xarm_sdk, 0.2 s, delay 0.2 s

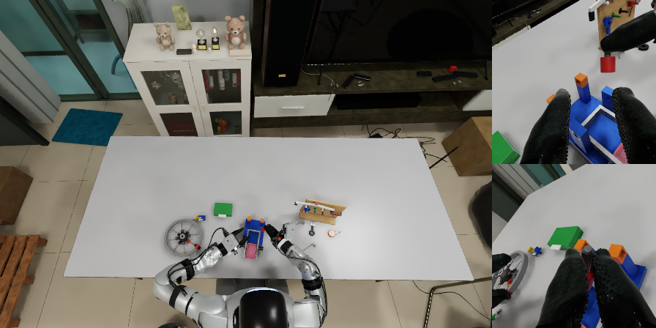R 311 -56 133, 77 59 -24, 36 -72 -60, 8. L 282 40 146, 59 -78 -21, -81 -57 -17, 29. Camera 28 42 1169, 49 -1 -87, -1 -100 0
right.set_servo_cartesian([311.2, -55.8, 132.7, -111.9, -49.7, -35.6])
right.set_gripper_position(82)
left.set_servo_cartesian([281.7, 40.4, 145.7, -140.4, -74.6, -93.6])
left.set_gripper_position(319)

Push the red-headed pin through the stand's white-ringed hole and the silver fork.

right.set_servo_cartesian([310.9, -26.9, 152.3, -104.9, -47.7, -39.3])
right.set_gripper_position(0)
left.set_gripper_position(327)
